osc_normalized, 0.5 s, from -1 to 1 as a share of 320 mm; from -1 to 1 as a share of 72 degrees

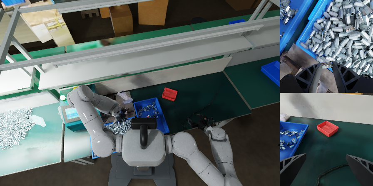R 262 -407 221, 76 33 -56, 39 -92 -1, 80. L 288 178 102, 2 -18 -98, -77 62 -13, 27. Camera -166 8 1314, 52 2 -85, 1 -100 -1

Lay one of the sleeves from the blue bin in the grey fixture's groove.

[0.000, 0.000, 0.000, 0.000, 0.000, 0.000, -1.00, 0.210, 0.125, 0.101, 0.108, -0.020, -0.407, 1.00]
